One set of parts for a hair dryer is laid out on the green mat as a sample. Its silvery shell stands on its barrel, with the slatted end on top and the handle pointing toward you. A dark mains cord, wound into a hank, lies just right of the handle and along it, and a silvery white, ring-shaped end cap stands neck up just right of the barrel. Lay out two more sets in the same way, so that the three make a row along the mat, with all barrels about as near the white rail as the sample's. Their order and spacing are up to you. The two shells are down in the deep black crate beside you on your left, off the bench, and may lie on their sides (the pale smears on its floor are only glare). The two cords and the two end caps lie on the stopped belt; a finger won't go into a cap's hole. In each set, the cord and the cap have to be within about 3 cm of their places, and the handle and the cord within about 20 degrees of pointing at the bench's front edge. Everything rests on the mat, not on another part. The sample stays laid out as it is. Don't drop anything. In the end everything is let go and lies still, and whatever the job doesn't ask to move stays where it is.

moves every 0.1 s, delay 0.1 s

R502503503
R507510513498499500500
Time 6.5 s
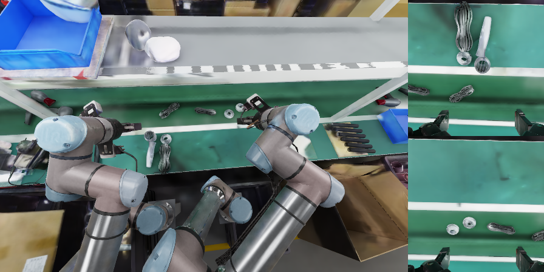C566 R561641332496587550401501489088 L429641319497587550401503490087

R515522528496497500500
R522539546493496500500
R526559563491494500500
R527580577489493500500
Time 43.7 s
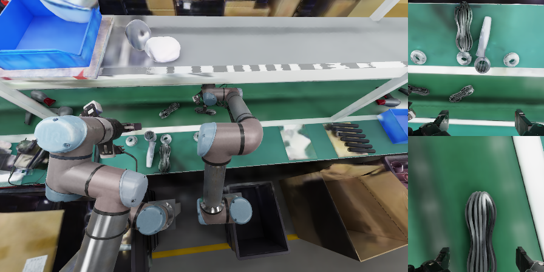C566 R517732408500600500483500401088 L429641319497587550401503490087

hold
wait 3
R499514501
R497541503
R497555503
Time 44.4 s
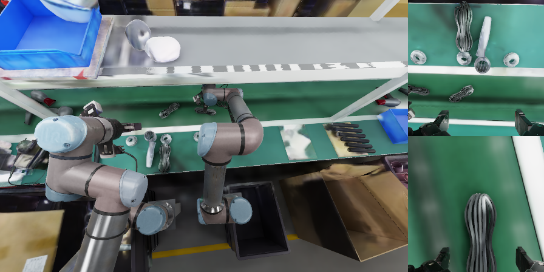C566 R518732408500600500484500401088 L429641319497587550401503490087

R497550502
R497537501
R498522500
R498512500
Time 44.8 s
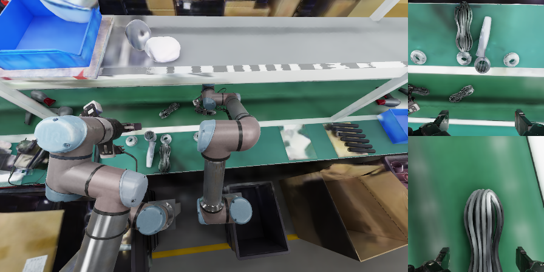C566 R518743409500600500484500401088 L429641319497587550401503490087

R499507500
R499504500
R499502500
hold
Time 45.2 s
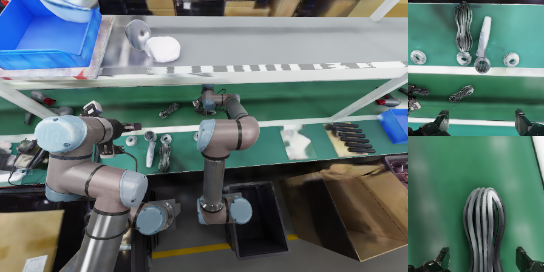C566 R518745409500600500484500401088 L429641319497587550401503490087

hold
hold
hold
hold
R500499500500501500460
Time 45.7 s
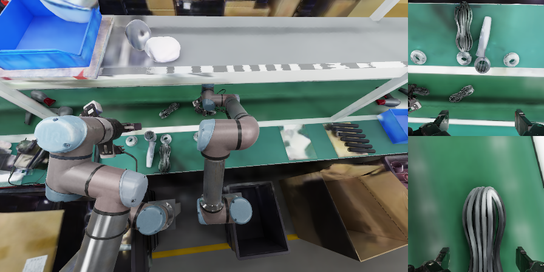C566 R517746409500600500484500401088 L429641319497587550401503490087

R500499500500501500460
R500499500500501500460
hold
R500499500500500500460
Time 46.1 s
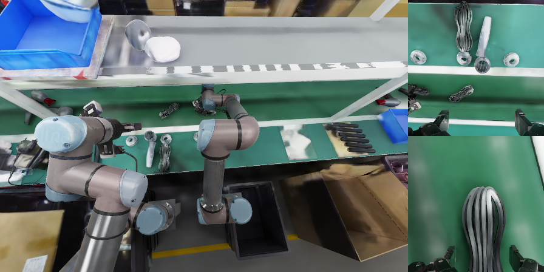C566 R517746409500600500483499401066 L429641319497587550401503490087

R500499500501500500460
R500500500500500500460
R500499500500500500460
R500494498500500500460
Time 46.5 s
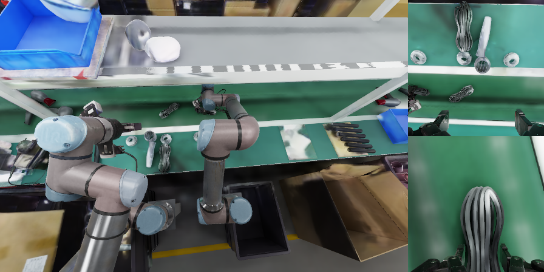C566 R517746409500600500483500402050 L429641319497587550401503490087

R500489496
R500484494
R499480493
R499484494
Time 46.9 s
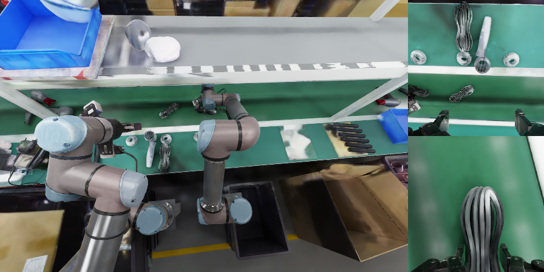C566 R517743409500600500483500402050 L429641319497587550401503490087

R499488496
R500493497
R500497498
hold
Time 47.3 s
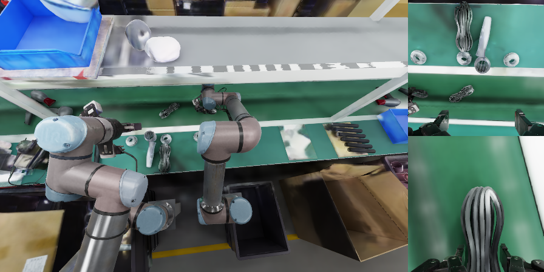C566 R517740408500600500483500402050 L429641319497587550401503490087

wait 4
R500500498
R498498494500503500490
R497494486500507500490
R494491476500513500490
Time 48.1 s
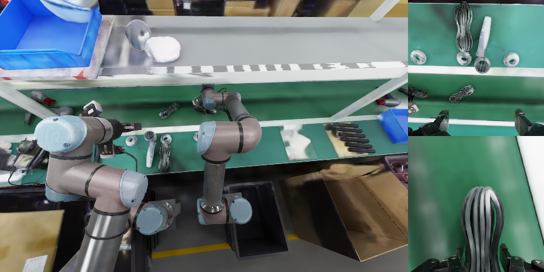C566 R517740407500600500482500402050 L429641319497587550401503490087

R492487465501518500490
R491485454501523500490
R490483443501528500490
R489483434500531500490
